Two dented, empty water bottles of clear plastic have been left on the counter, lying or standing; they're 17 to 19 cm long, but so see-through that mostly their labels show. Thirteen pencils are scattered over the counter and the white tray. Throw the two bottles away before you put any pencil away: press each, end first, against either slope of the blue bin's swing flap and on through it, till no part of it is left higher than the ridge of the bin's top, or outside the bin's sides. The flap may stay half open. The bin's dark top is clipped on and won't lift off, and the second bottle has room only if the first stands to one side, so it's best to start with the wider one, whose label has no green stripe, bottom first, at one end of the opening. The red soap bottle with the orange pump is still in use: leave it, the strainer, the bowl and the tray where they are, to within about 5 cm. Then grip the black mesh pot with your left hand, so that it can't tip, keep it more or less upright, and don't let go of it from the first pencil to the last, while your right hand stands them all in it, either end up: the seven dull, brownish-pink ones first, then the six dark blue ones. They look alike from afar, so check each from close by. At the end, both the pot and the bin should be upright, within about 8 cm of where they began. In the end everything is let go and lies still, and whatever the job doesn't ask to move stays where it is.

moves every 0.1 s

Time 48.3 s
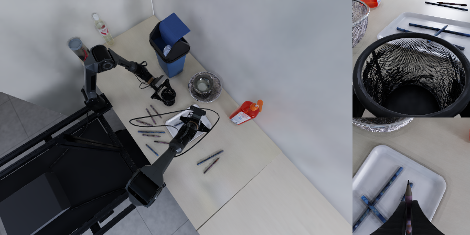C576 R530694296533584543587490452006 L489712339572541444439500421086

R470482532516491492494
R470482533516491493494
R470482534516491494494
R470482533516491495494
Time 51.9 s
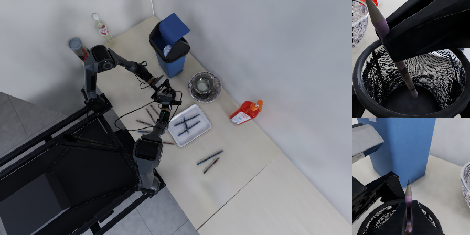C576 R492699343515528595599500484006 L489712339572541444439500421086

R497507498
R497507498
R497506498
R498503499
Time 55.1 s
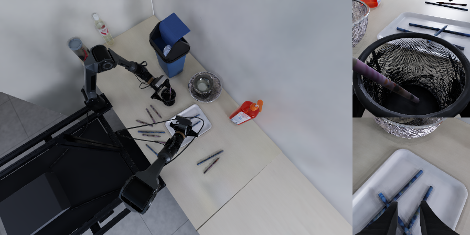C576 R520703292540569560589486457025 L489712339572541444439500421086

R529503463489511503500
R530501465490511504500
R531499466490511504500
R531499466490511505500
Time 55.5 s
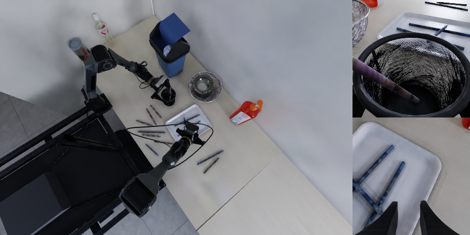C576 R529705280543578546584484448025 L489712339572541444439500421086

R530500466490511506500
R530502465490511507500
R530505464489511508500
R529507464489511510500
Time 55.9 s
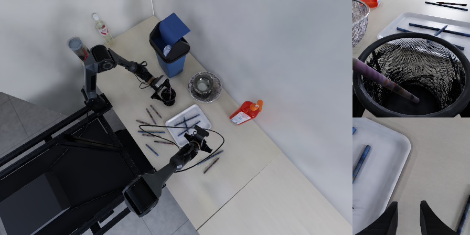C576 R539706269541585532579484440025 L489712339572541444439500421086

R528507464489511511500
R528508464489510512500
R528508464490510512500
R528509464490509513500
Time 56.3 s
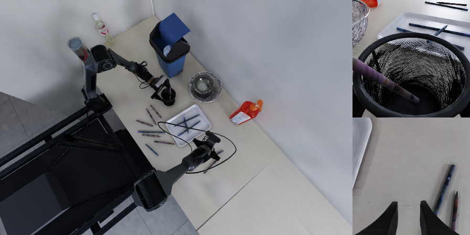C576 R548710258533593517573486434025 L489712339572541444439500421086

R527509464491509514500
R524509466491508515500
R520508470493507514500
R515506477494505511500
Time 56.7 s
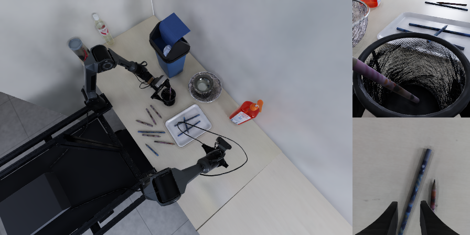C576 R556713248520598506569491429025 L489712339572541444439500421086

R512505481496504510500
R510504484496503509500
R509504485497503508500
R507502488497502507500
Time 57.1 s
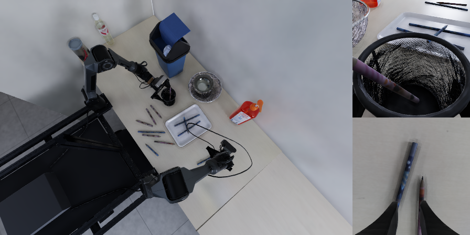C576 R559716244511599502568494427025 L489712339572541444439500421086

R505502490498502507500
R504502491498501507500
R504502491498501507500
R503502491498501506500
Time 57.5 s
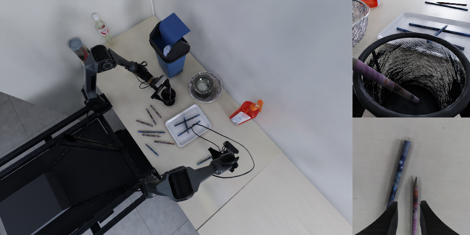C576 R561717242505600500568497427025 L489712339572541444439500421086

R503502492498501506500
R502502493498501506500
R501500495498501504500
R500498495
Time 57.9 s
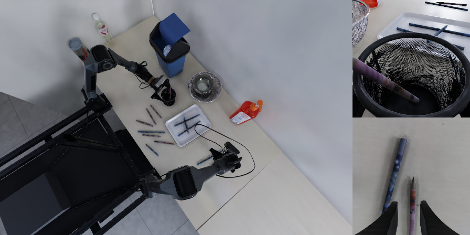C576 R562719241501600499568499427025 L489712339572541444439500421086

R500497496
R501497496
R500497496
R500497497
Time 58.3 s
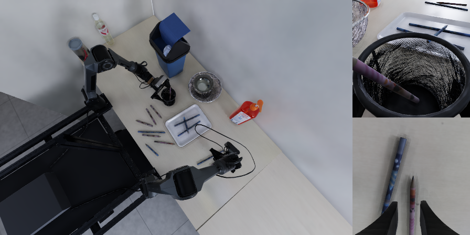C576 R562718241500600499568499427025 L489712339572541444439500421086

R500498497
R501499499
hold
hold
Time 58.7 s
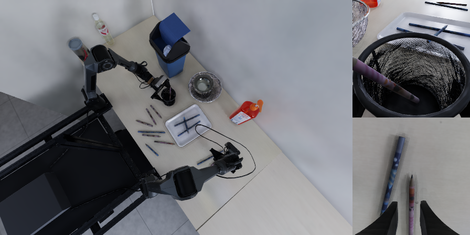C576 R562718241500600499568499426025 L489712339572541444439500421086

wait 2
R501510499
R501520498
R502527498
R501529498
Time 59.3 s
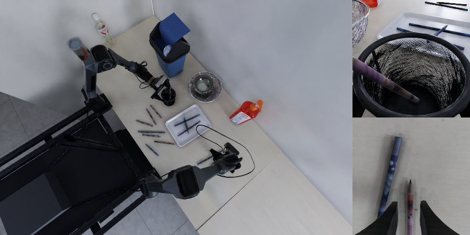C576 R562723240499600498567499426025 L489712339572541444439500421086

R500523499500500499489
R499515499500499499489
R499508500501499499494
R499505500
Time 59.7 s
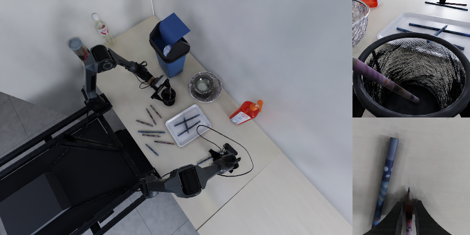C576 R562727240500600498567499426015 L489712339572541444439500421086

R499504500
R498503500
R498503499
R498503499
R499503499500500500485
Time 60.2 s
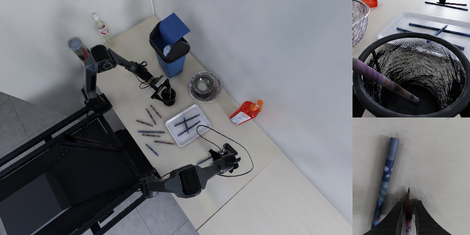C576 R562727240500600499568499426011 L489712339572541444439500421086

R499503499500500500485
R499503499500500500494
R499503499500500500494
R499502499499500501494
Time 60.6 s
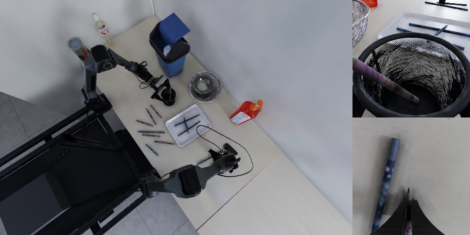C576 R562727240500600499568499426006 L489712339572541444439500421086

R498498501500500499494
R497493502501500497494
R493483508502499493494
R490474514503498490494
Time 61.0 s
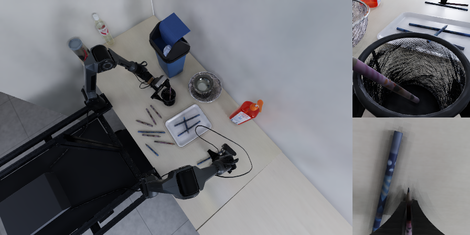C576 R560727240503600500568498426006 L489712339572541444439500421086

R487466523504496487494
R486461530505495485494
R484462534506494485494
R483464534507494486494
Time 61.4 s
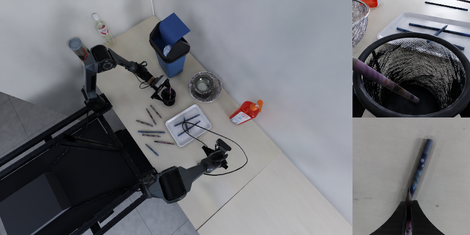C576 R555718248517598505571491430007 L489712339572541444439500421086

R482466535508493486494
R481467536508492486494
R481468537509492487494
R480468537510492487494
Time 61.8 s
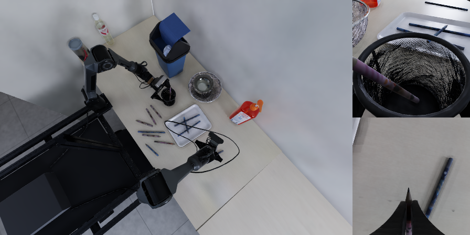C576 R548710258529595515576487436007 L489712339572541444439500421086

R480468537511492487494
R479469537511491488494
R478469538512491489494
R478470538512491489494
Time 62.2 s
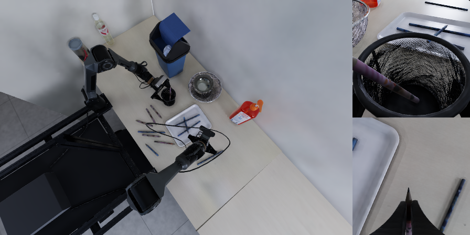C576 R541703268538589527580484442007 L489712339572541444439500421086

R477470539513491490494
R477470539513491490494
R476470538514491491494
R476470538514491492494
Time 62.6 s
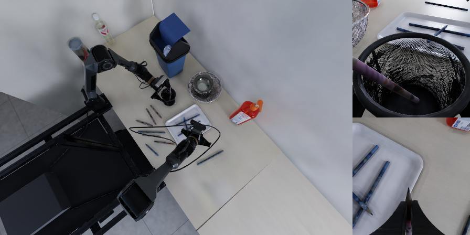C576 R533697279542581542584482449007 L489712339572541444439500421086

R476470539514491493494
R475470539515491493494
R474470539515491494494
R474471538515491495494
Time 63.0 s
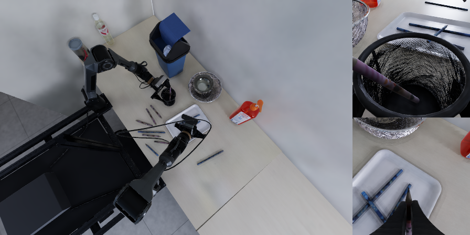C576 R525692290542572556588482456007 L489712339572541444439500421086

R474471539515491496494
R473471539515492497494
R473471539515491497494
R473471539515491497494
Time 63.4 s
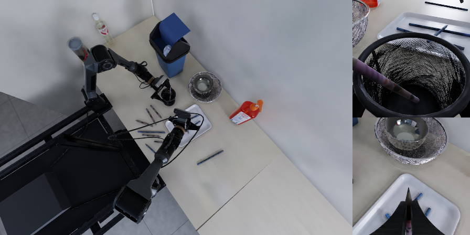C576 R517686302539562569591485462007 L489712339572541444439500421086

R473471539515491498494
R473473540515492499494
R473472542515492500494
R473471543515491500494
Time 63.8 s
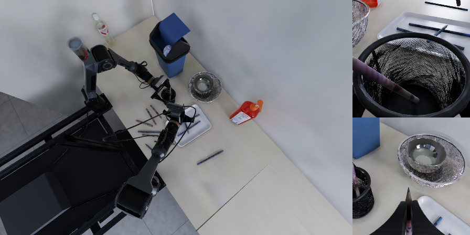C576 R509682313533552579594489468007 L489712339572541444439500421086

R473471543515491500494
R472471542515491500494
R472472542515492501494
R472473542515492501494
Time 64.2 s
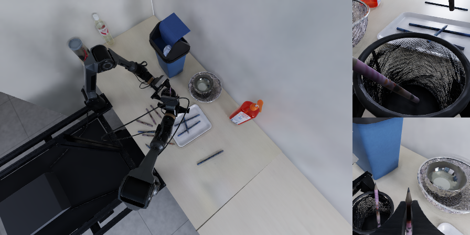C576 R502677325526541587597492475007 L489712339572541444439500421086

R472475543514493502494
R472476543514493502494
R476484539513494503494
R480492535512495503494
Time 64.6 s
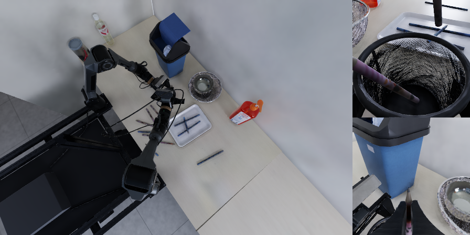C576 R495676337519532593598496482007 L489712339572541444439500421086

R486506525509497503494
R489516518506498502494
R492526511504498501494
R494529507503499501494
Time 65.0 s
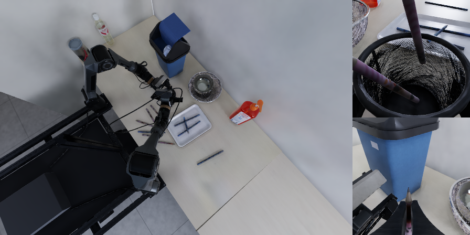C576 R493685341516528595599498483007 L489712339572541444439500421086

R495519505503499501494
R495514504503499501494
R495510505503499501494
R496510505503499500494
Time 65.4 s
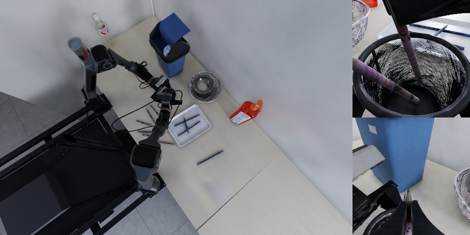C576 R492693341516528595599499484007 L489712339572541444439500421086

R496508504
R496506504
R496503504
R496502504
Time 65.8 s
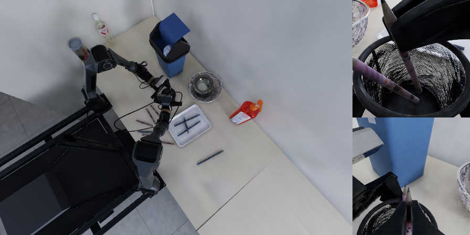C576 R492698341516527595599499484007 L489712339572541444439500421086

R496501504
R497501504
R497500505
R497499505
